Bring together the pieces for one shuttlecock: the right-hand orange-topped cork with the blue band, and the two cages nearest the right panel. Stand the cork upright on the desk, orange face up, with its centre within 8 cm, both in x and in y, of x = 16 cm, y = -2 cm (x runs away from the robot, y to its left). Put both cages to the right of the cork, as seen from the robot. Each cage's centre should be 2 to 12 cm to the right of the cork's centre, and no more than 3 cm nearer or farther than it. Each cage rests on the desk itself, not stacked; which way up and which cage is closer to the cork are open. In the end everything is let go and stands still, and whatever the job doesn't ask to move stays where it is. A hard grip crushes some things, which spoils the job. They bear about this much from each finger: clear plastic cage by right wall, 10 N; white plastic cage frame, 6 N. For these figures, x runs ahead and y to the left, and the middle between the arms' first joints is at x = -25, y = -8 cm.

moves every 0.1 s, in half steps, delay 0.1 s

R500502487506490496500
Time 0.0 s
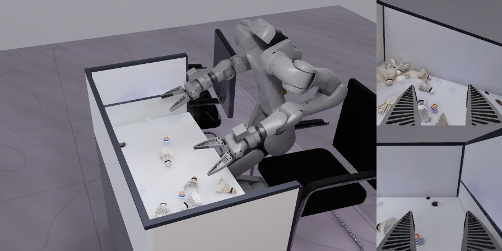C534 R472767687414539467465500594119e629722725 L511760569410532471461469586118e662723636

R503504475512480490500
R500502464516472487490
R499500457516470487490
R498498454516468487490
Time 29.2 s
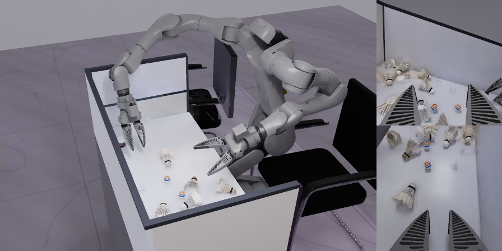C534 R443790631522591464412502452046e479688721 L511760569410532471461469586119e662723636

R449508571521508512500
R461502548514506507500
R462502550514506507500
R455506565519508511500
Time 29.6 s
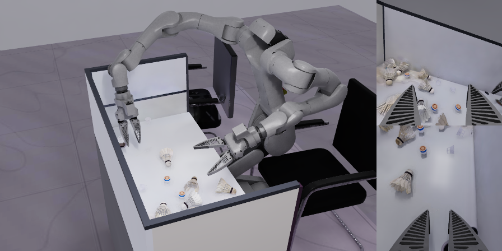C534 R436791641516595473410503457046e479685722 L511760569410532471461469586119e662723636

R448506573521510512500
R464502546514506509500e500498500
R463502548514506507500e501500498
R462506556516508508500
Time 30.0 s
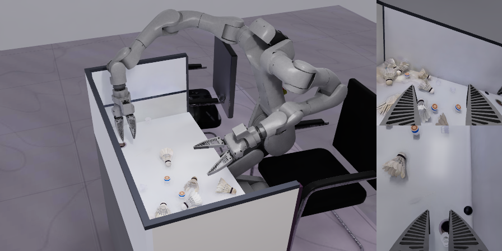C534 R429792651509598483408501461046e479683722 L511760569410532471461469586119e662723636

R458508561518508509500
R462502550516506508500
R470500542514506507500
R474500537511506506500
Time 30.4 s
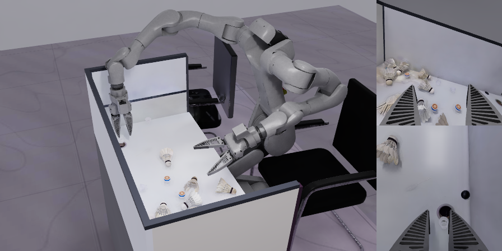C534 R423793660505600492406501465046e478683721 L511760569410532471461469586119e662723636

R476500532509504505500
R478500530509502505500
R482500525507502505500
R483500524507502505500
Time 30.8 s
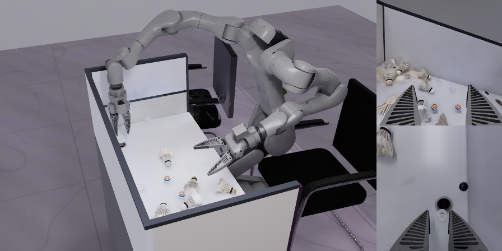C534 R420793664502600496406501467046e478682720 L511760569410532471461469586119e662723636

R484500522507502505500
R484498520505502504500
R484498522505504504500
R483498524507504505500
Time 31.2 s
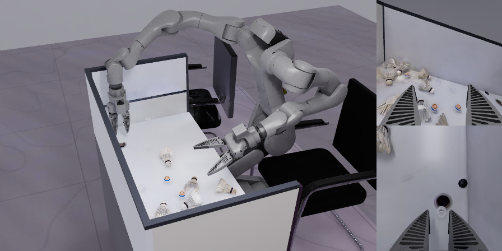C534 R419793666501600498405500468046e478682719 L511760569410532471461469586119e662723636

R487498519505502504500
R489498513
R490498511e499490496
R490498511e499490496
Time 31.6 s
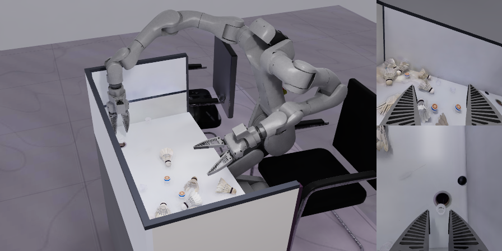C534 R418794667500600500405500469046e478682719 L511760569410532471461469586119e662723636

R493494502
R494498504
R494498504
R494498504
R497500503
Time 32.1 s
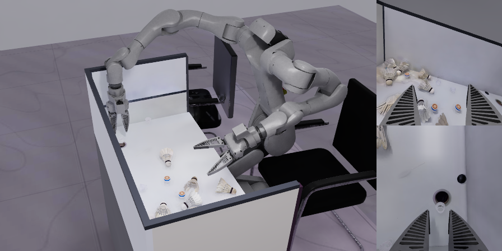C534 R418793668500600500405500469046e478681719 L511760569410532471461469586119e662723636

R499502504
hold
hold
hold
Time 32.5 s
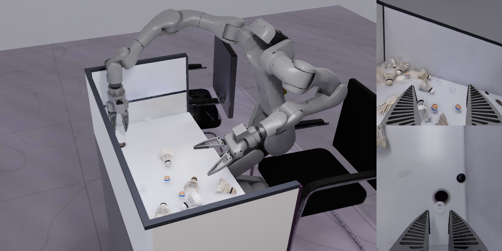C534 R417793668499600500405499469046e478681719 L511760569410532471461469586119e662723636

hold
R500522500
R497546501
R504558501
R504554499
R505542498
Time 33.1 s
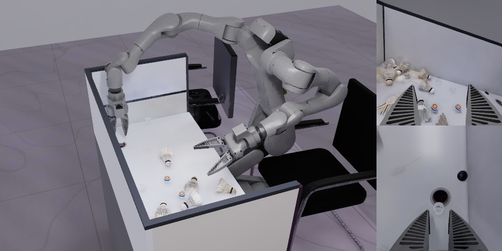C534 R416799669499600501405499470046e478685718 L511760569410532471461469586119e662723636

R504532495501498498500
R502518494501498498495
R505508493500498500495
R505504493500498500495
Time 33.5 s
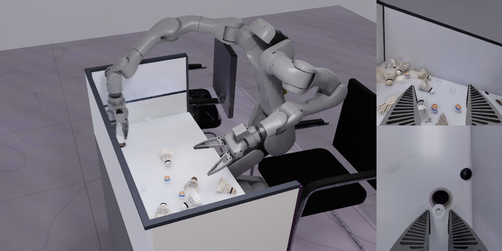C534 R416806669499600501405500469042e478689716 L511760569410532471461469586119e662723636

R501500496500500500495
R501498498500500500495
R503500499500500500495
R501500498500500500495
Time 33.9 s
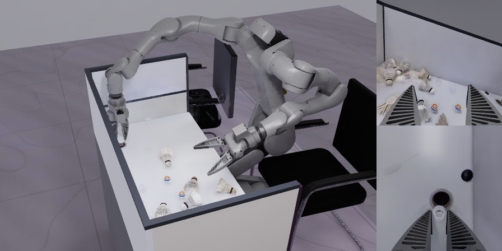C534 R417806669499600502405500469034e478689716 L511760569410532471461469586119e662723636

R499498497500500500495
R500500500500500500495
R502502501500500500495
hold
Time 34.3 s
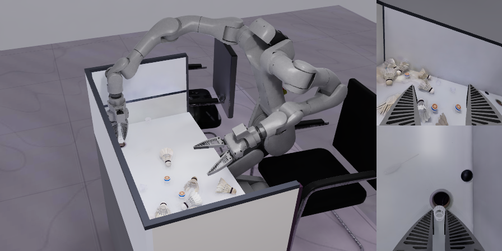C534 R416806669499600502405499469025e478689716 L511760569410532471461469586119e662723636

hold
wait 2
R500484500
R500466500
R498446499
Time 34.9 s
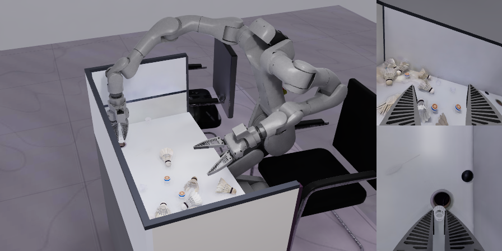C534 R417804668499600501405500469025e478688716 L511760569410532471461469586119e662723636

R496436501
R495458502
R497484503
R501498504
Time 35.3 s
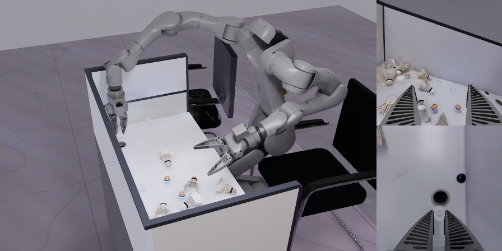C534 R416796668499600501405499468025e478683718 L511760569410532471461469586119e662723636

R500498506
R500498506
R501498504
hold
hold
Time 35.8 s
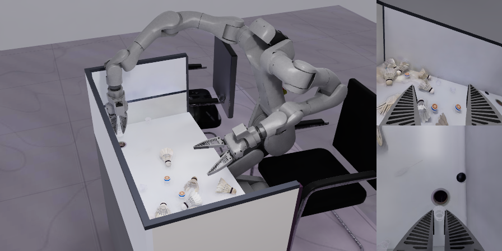C534 R416795668499600501405499469025e478682718 L511760569410532471461469586119e662723636

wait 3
R521500478
R540500455
R536498454
R536494449
R540496442
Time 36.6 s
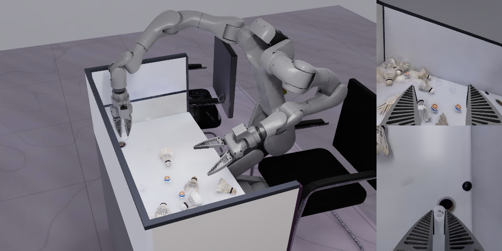C534 R423796662499600502405500469025e478681716 L511760569410532471461469586118e662723636

R547496436
R530496458
R530496458
R537496445
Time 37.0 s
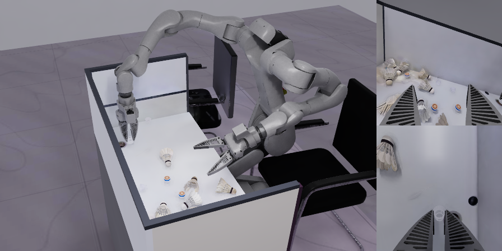C534 R431796654499600502405500469025e478679712 L511760569410532471461469586118e662723636

R547496436e500512472
R532498459e500514483
R534506466
R539502452
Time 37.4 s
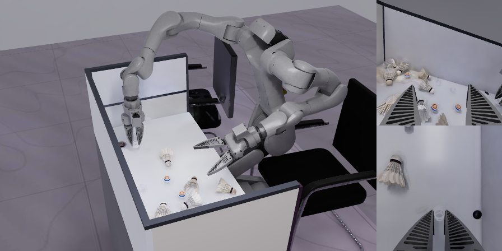C534 R438795644499600502405500469025e478680707 L511760569410532471461469586118e662723636

R552502438
R534502459
R536502460
R543500447
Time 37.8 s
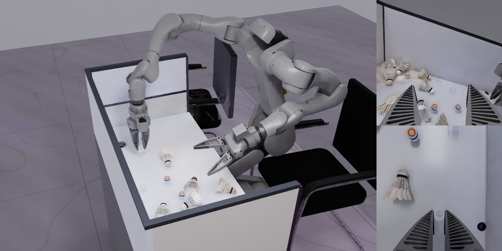C534 R446795636499600502405499469025e478681701 L511760569410532471461469586118e662723636

R552502438
R536504460
R534502459
R543500447
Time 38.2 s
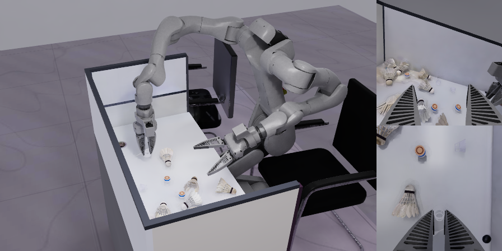C534 R454794627499600502405499469025e479683694 L511760569410532471461469586118e662723636

R552502438
R536504460
R537502458
R543500447
